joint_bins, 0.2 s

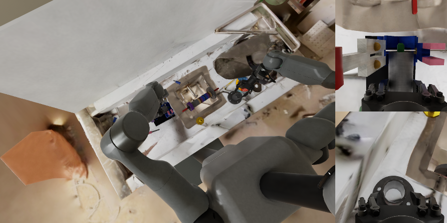R joints -33 5 -32 87 10 33 -67, 265 -414 62, -21 41 -89, 89 46 0, 64. L joints 133 77 -59 -84 -66 29 42, 440 143 109, -16 4 -99, -99 4 16, 48. Camera 264 182 1069, 16 -9 -98, -52 -85 0

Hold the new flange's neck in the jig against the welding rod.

127 128 128 128 126 128 130 67 128 128 128 128 128 128 128 106
